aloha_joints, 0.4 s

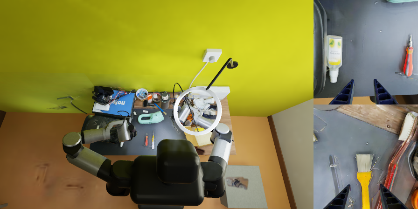R joints -64 -41 70 -82 -57 65 -53, 440 -134 43, 26 6 -96, 39 -92 4, 41. L joints -63 85 -75 -137 67 69 15, 260 246 151, 14 0 -99, 0 -100 0, 29. Camera 61 57 1308, 36 -1 -93, 2 -100 1
[-1.097, 1.485, -1.300, -2.393, 1.163, 1.198, 0.263, 0.28, -1.120, -0.709, 1.222, -1.429, -0.998, 1.141, -0.920, 0.40]

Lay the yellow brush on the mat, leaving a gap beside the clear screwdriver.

[-1.097, 1.485, -1.300, -2.393, 1.163, 1.198, 0.263, 0.28, -1.111, -0.686, 1.231, -1.388, -0.991, 1.121, -0.935, 0.40]
